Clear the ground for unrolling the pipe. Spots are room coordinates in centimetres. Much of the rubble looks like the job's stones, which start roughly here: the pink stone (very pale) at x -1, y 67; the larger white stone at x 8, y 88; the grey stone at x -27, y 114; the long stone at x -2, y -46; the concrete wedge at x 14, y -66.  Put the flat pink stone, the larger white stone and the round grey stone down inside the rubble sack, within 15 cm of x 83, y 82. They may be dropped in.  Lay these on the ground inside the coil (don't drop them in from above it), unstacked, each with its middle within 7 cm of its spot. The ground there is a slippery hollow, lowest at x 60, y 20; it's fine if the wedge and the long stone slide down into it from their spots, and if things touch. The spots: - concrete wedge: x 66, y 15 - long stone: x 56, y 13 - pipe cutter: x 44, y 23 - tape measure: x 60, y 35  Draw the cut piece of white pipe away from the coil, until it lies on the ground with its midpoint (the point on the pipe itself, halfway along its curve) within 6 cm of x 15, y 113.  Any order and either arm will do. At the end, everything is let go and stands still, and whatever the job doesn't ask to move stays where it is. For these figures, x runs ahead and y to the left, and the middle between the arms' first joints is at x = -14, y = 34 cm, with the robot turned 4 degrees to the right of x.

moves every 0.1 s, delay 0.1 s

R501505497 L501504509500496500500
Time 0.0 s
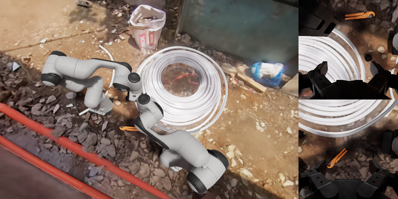C569 R488794331500600500566500425085e565708241 L473791363501600501401501515085e355709377

R502510494 L503508518500492500500
R502522491501502499500 L506516537500485500500
R501529491501503499500 L508521547500479500500
R495537505501503499500 L509525557500476500500
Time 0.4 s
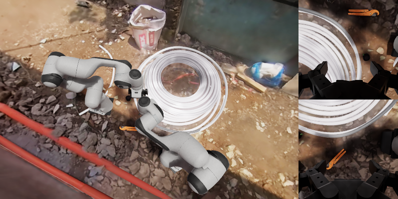C569 R489800328501600500565499424085e564708241 L474795373500600501400500497085e356708375

R488539520500504500500 L509525558500475499500
R482537533500505499500 L510526560500475499500
R480531537501505499500 L510526560500475500500
R480523540501504499500 L510526560500475500500
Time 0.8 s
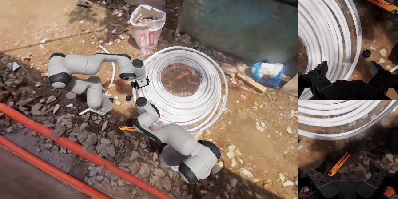C569 R484816337502600501559499420085e553702254 L477806398501600500409501460085e366704372

R480522540500504499500 L511525560501475500500
R480521542500504499500 L508525559501473500500
R479520542501503499500 L505526559500473500500
R480519542501503499500 L499526559500471500500
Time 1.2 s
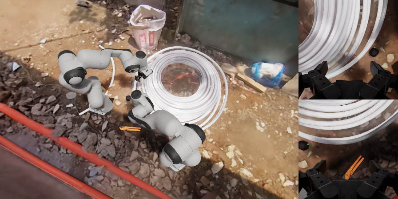C569 R476825353503600501555499416085e536700273 L480817424501600501432501427085e384700375

R479520542500504499500 L493527558499468500500
R479520542500504499500 L482527554500467500500
R479520543501504499500 L474527551500466500500
R479520542501504499500 L461525543500465500500
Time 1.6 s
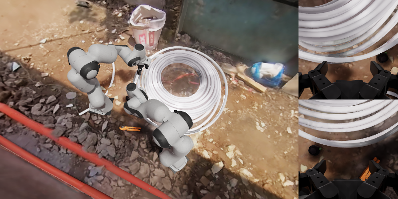C569 R468832368504600501550499414085e525704289 L476827445500600500469500405085e398701382

R480520542500504499500 L455524537500465499500
R479520542500503499500 L447521527500467499500
R479520542500503499500 L443519520500469500500
R478523539500504499500 L440516513500472500500
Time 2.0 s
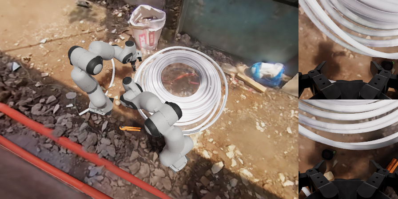C569 R458842388505600502545500411085e513715306 L453838462500600500528500404085e400702388

R478526538500504498500 L439513510501474500500
R477532531501503498500 L437512505501474500500
R476536525501502498500 L436511505500474500500
R478540514501502497500 L437511505500475500500
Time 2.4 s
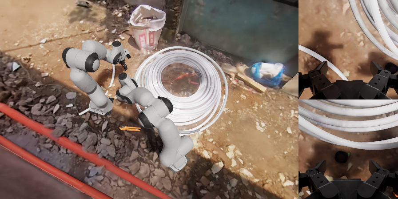C569 R449854402507600503540500409085e504729318 L426844466500600500565500424085e394701388

R480541510501501497500 L437512506500475500500
R483537503502500497500 L438513505501474500500
R485532500502500497500 L437514505500474500500
R490525498 L438513502500474500500
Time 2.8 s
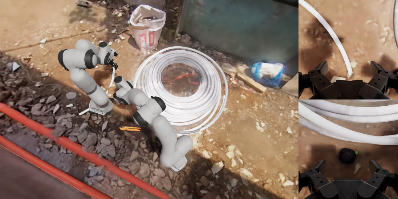C569 R441871404511599504539500408085e495743323 L399849467501600500589499455085e389702390

R491520499 L437512499500474500500
R495514501 L437511495500473501500
R496510501501500499500 L437512491500473500500
R498504500 L439512487500473500500
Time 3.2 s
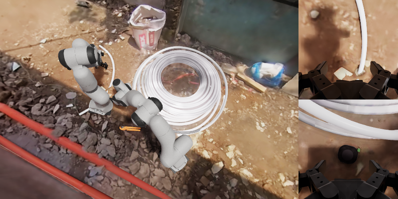C569 R438878403512599505539500408085e492749324 L371854465501600500600499495085e389703396

L440512484500473500500
L440511479500473501500
L442510477500473500500
L444509471500473500500
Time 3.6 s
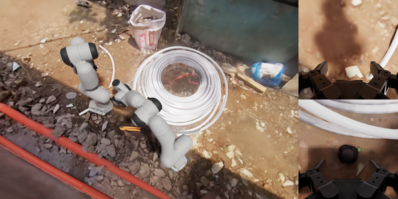C569 R438879403513599505539500408085e491749324 L349858458500600500595500532085e389706402

L446509468500474500500
L449509465500474500500
L450509462500474500500
L451508461500475500500
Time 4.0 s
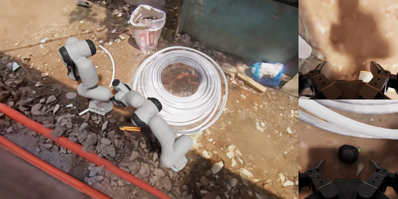C569 R438879403513599505539500408085e491749324 L323862441500600500569500572085e383709410

L451508461500475500500
L451509461500475499500
L451510461500475499500
L455518465500478500500
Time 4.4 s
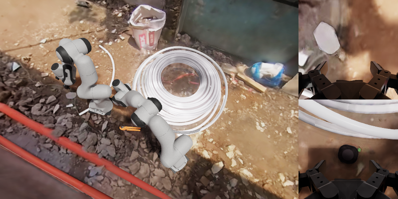C569 R438879403513599505539500408085e491749324 L302866423500600500536500593085e373715416

L460526469500480500500
L475534482500487500500
L486536492500494500500
L495526501
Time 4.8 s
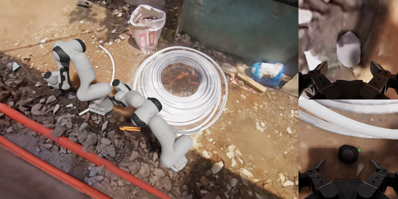C569 R438879403513599505539500408085e491749324 L288877411501600500512500599085e360726424

L498518501
L498506501
L498502500
hold
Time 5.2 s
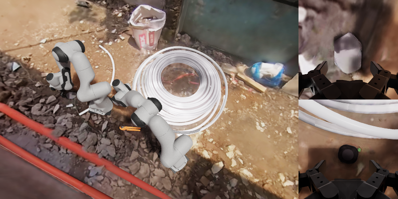C569 R438879403513599505539500408085e491749324 L288883412500600500511500599085e356731427

hold
hold
R500508500500500500495 L499508500500501500500
R501516500500500500495 L498516499500502500500
R502524501 L498525499500502500500
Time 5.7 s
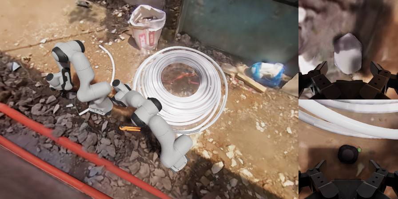C569 R438881403513599505539500408081e491751324 L288884412500600500512500599085e355733427

R502525502 L497528500500502501500
R501519502 L497523501
R501513502 L498517500
R501510501 L499512500
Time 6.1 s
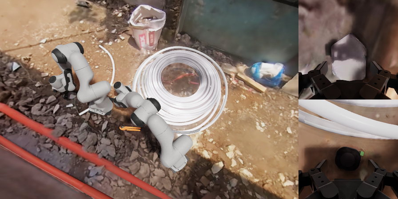C569 R439890403513599506539500408080e489757326 L287895411500600500514500599085e350741430

R502511501 L499512500
R501512501 L499512500
R501510502 L499510501
R500504501 L499505501
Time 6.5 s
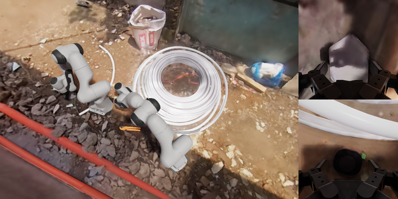C569 R439895403513599506539500408080e489760327 L287899411500600500514500599085e348744431

hold
R500499500499500500460 L499500499500500500460
R500499500499500500460 L499500500500500500460
R500499500499500500460 L499500500500501500460
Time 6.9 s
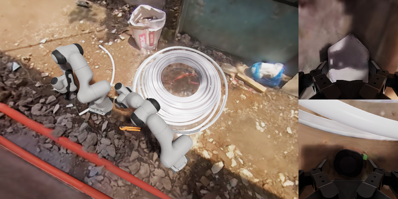C569 R439896404513599505539500408072e489761327 L287900411500600500514500599077e347745431

R500500499500500500460 L500501500500501500460
R500501499500500500460 L500500499500500500460
R500501499500500500460 L500500499500500500460
R500501499500500500460
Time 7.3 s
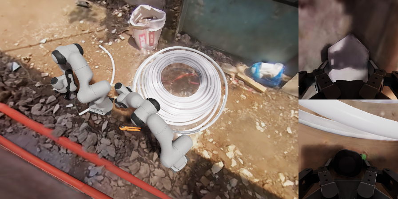C569 R439895404513599505539500408057e489761327 L287900411500600500515500599074e347745431

R500501499500500500460
hold
R502494500 L501491500
R503488500 L501481500
R505474502499500501490 L501459501
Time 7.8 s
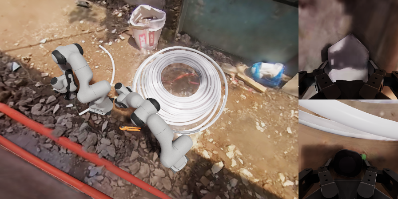C569 R440895403513599505539499408057e489760327 L287899411500600500515500599074e348743430

R506464505 L502445503
R510454504499500502490 L511438510501502499490
R510451503499499503490 L518439517501505498490
R512448503499499503490 L530452531502509498490
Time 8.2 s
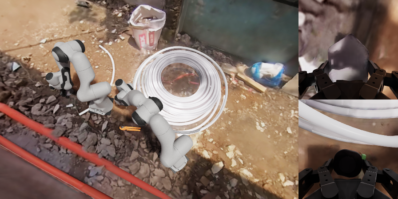C569 R442880405511599504539500408057e493749326 L289877414500600501518499598074e359727424

R513448504 L537463540503511498490
R517451504499497502490 L543478545504512499490
R520453504499495502490 L542483545504513500490
R529456506500493503490 L542484544504513500490
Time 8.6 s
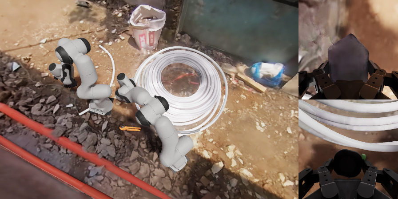C569 R447862406508600504542500409057e500736322 L302865429503600505533494594074e373715416

R533458507501491502490 L542483544504512499490
R536464506501489502490 L543482544505512499490
R538468507502488502490 L543482543505513500490
R542474511503487503490 L544481541505513500490
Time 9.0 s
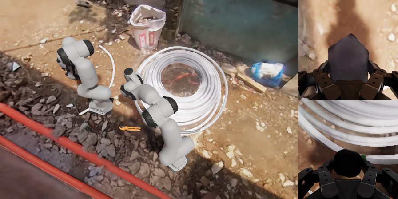C569 R462844410504600505555502417057e512723317 L323857451506599512553487584074e381708406

R544478514503485503490 L545480542505513500490
R544483518503485502490 L545480541505513500490
R543486521503485501490 L545480541505512501490
R543490523503485501490 L546480540505512501490
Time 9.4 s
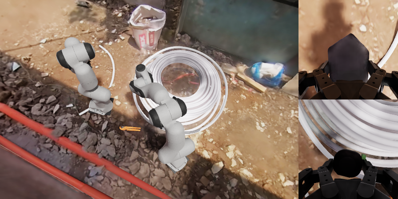C569 R481836416500600510572507431057e522717315 L342849469508598518569481570074e385704398

R543492524503486502490 L546479541505513501490
R543494526504486502490 L546478540505513501490
R541495527504485501490 L547477540506512501490
R540497529504486501490 L547477538506512501490
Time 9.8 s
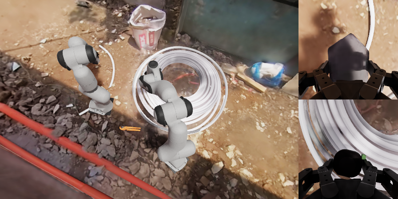C569 R500834426495599514585511449057e529717317 L361841487510597523582478553074e387703395

R540498530504486501490 L547477537506512501490
R541499530504486501490 L547476537505512502490
R540500530504486501490 L549475537506513502490
R539500531504486500490 L548476535506513502490
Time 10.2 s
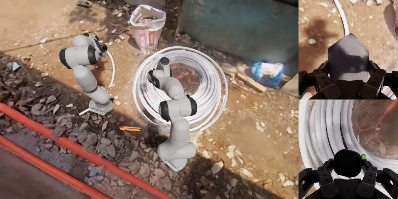C569 R518834438491598518594514469057e537721322 L382831503513595530591477533074e391703395

R540500532504486500490 L548476534506512502490
R539499531504486500490 L548475534505512502490
R540499531504486501490 L550474535505512503490
R540502531505487500490 L549474534506512503490
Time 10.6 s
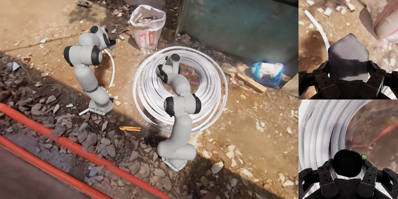C569 R533836449488597522598515487057e544727328 L400822515516592535596478515074e396704397

R539505531505487500490 L549474533506512503490
R536513531505487500490 L549474531506512503490
R534518530505488500490 L549472533506512504490
R527529527505490500490 L550473533507511504490
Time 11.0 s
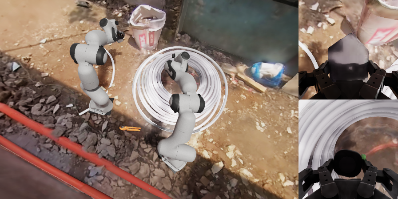C569 R551841462484595526598514510057e554739336 L424810531518590541598483492074e403706402

R520536523505492501490 L550473532506511504490
R510542519505495501490 L549474533506511504490
R506544515504497501490 L549473535506511503490
R500544510503499501490 L548476539507510503490
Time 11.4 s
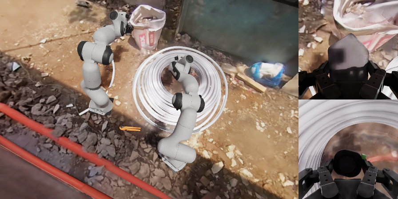C569 R558856469480593530597514521057e560754342 L443801542520587545597490476074e411710407

R497543509 L548478540507509503490
R498542508503500501490 L546482545507507502490
R498540508503499501490 L544483547507506501490
R499533507 L539491552507503499490
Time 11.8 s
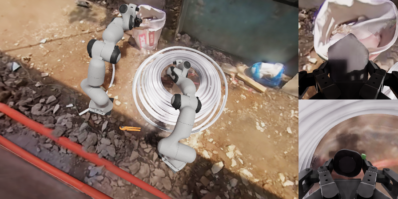C569 R557879472478592533596515522057e560772346 L466792561523582552592499461074e421722419

R499526507502500501490 L536497555506501498490
R499517508 L530511549505500498490
R500514506 L525520541503500498490
R502510504 L517530527
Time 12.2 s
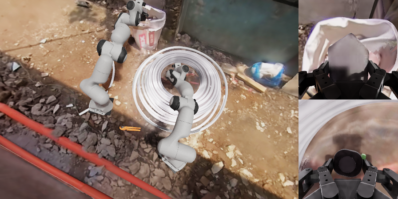C569 R555891473477591534596516522057e559784347 L478793580525578558592500460074e428740433

R502507503 L513534520
R503506503 L508533511
R503507503 L507530506
R502506503 L504518503
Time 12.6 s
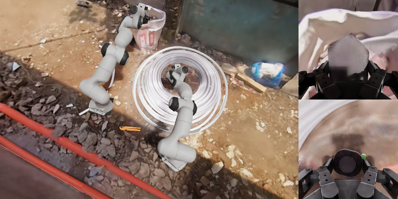C569 R555896473477591534596516522057e558789347 L483810589526577558592500460074e428760442

R502504503 L503509502
R502500503 L502500501
R503497502 L502497500
R502496502 L502496500
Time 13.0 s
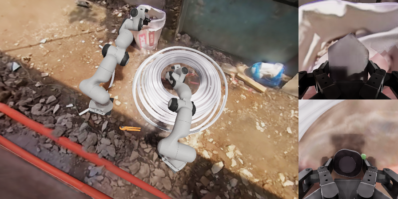C569 R555899473477591534596516522057e557794347 L483817589526577558592500460074e428765443

R502496502 L502496500
R502496502 L502496500
R502496502 L502496500
R502497501 L502497500
hold
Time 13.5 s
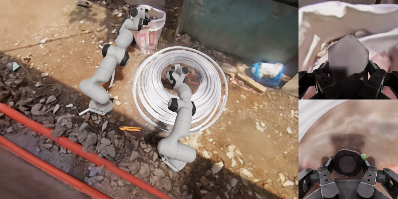C569 R555899474477591535596516523057e557794347 L483816589526577559592500460074e428765443

hold
hold
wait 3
R500500500500500500523 L500500500499500500514
R500500500500500500523 L499500500499500500511
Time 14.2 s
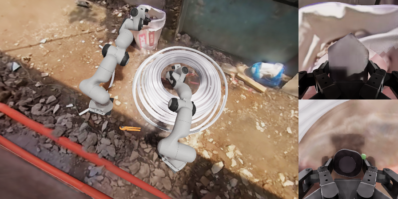C569 R556898474477591535596516523057e557794347 L484816589526577558592499460074e428765443

R500500500500500500523 L499500501500500500511
R500501500500500500517 L500502500
R500492499500500500508 L500494498
R501482498 L499483498
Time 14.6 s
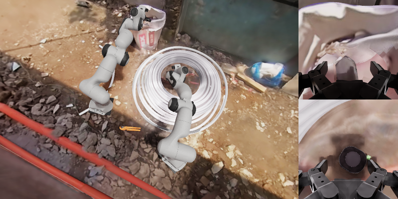C569 R556898474477591535596516523080e557794347 L484816590526577558592499460085e428765443

R503462496499500499500 L496463495500500500500
R505451494498500499500 L494453491
R506442493497500498500 L487452477
R506440492497500498500 L480457466498500502500
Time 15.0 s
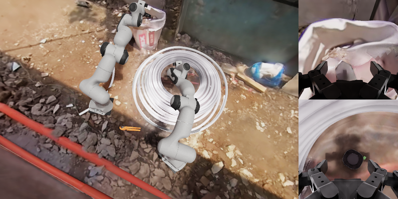C569 R557881474478592534596515523080e560776347 L482799587527576559591499460085e428753439

R504439491497501498500 L472477453496500503500
R502439490497501499500 L469490448494500503500
R494443483496504499500 L464508448493499502500
R487446477495506500500 L461515450493497501500
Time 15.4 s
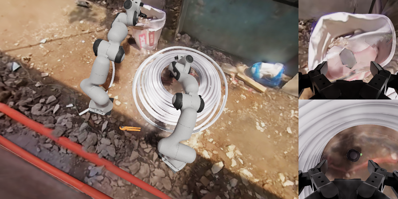C569 R558854471480593530597514520080e560754342 L471789569524581554592499460085e424728424

R471460466495510501500 L459522454492495499500
R462471461494514502500 L459525457492495498500
R455489457494515501505 L458529462492494498500
R453497459495516501505 L458531464491493497500
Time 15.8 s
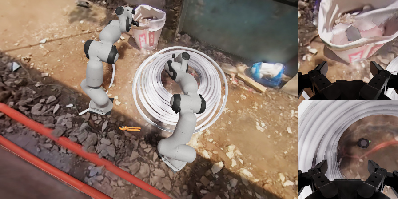C569 R548838459482595525598517506080e554735334 L456797552522586546594494466085e417716413

R453502459496516502500 L459534466491492497500
R454502458496516502500 L459534469492492497500
R454500459496516501500 L459535470492492497500
R453499459496517501500 L459535469492492497500
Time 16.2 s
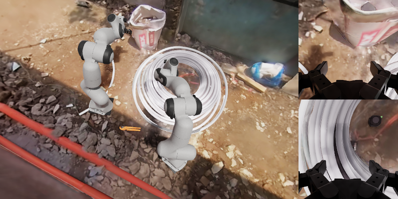C569 R524838439485597521596519478085e543722324 L435813537520591536597486481085e410711409

R453501459496517501500 L459534469491492498500
R455502459496516501500 L460534469491492498500
R457502458496516501500 L461533469492491498500
R457503457496517500500 L461533468492491498500
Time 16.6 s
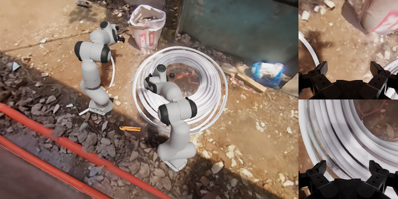C569 R506838424488598518588519457085e534716316 L420827525519594528598482495085e407710408

R459504455496517500500 L461533465492491498500
R459505455496517500500 L462532464491491498500
R462507453496517500500 L463530461491491499500
R463508453497518500500 L465530460491491499500
